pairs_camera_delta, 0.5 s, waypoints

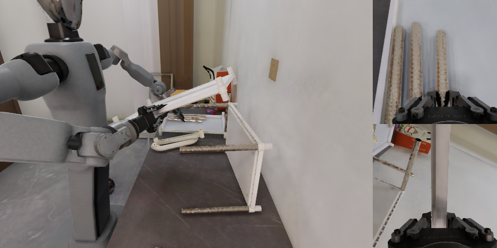R -72 -56 755, 53 -41 74, -38 -90 -23, 21. L -16 -28 1549, 61 76 22, -18 40 -90, 21. Camera 646, 0 -91 -41

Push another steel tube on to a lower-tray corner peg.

R: position x=+0 y=+0 z=+0 rotation rx=+0.1 ry=+0.0 rz=-0.1 grip=-21 | L: position x=+10 y=-62 z=-24 rotation rx=+6.1 ry=+6.6 rz=+1.1 grip=-21
